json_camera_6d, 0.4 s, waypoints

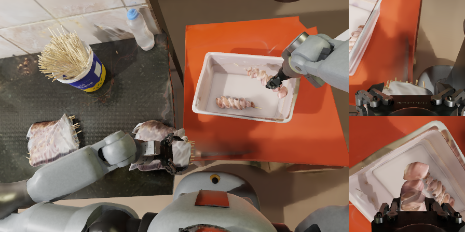R 376 -129 884, 5 12 99, -71 71 -5, 44. L 40 145 872, 69 15 71, 7 96 -27, 101. Camera 973, -17 -26 -95
{"right": {"position": [0.376, -0.129, 0.884], "rotation": [0.706, 0.698, -0.120, -0.707, 0.706, -0.051], "gripper": 0.044}, "left": {"position": [0.040, 0.145, 0.872], "rotation": [0.718, -0.240, -0.653, 0.071, 0.959, -0.274], "gripper": 0.101}}

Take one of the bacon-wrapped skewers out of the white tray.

{"right": {"position": [0.456, -0.067, 0.849], "rotation": [0.542, 0.832, -0.122, -0.836, 0.548, 0.021], "gripper": 0.034}, "left": {"position": [0.048, 0.132, 0.876], "rotation": [0.726, -0.226, -0.649, 0.061, 0.962, -0.267], "gripper": 0.093}}
